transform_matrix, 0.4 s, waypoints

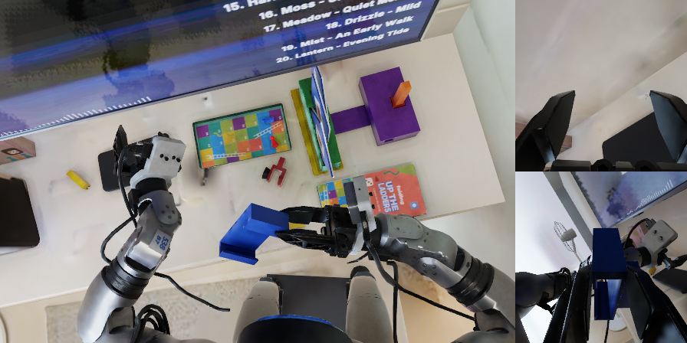R 199 33 226, 6 96 29, 86 10 -51, 25. L 353 282 120, 89 34 -31, 2 -71 -71, 66. Camera 156 -6 850, 18 12 -98, 3 -99 -12
right matrix: 0.513 0.856 0.062 0.199 -0.277 0.096 0.956 0.033 0.812 -0.507 0.287 0.226; gripper: 0.025
left matrix: 0.457 0.022 0.889 0.353 -0.622 -0.707 0.337 0.282 0.636 -0.707 -0.309 0.120; gripper: 0.066

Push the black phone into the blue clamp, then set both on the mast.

right matrix: 0.512 0.856 0.064 0.199 -0.275 0.092 0.957 0.033 0.814 -0.508 0.283 0.225; gripper: 0.000
left matrix: 0.698 0.114 0.707 0.368 -0.170 -0.932 0.319 0.319 0.695 -0.343 -0.632 0.076
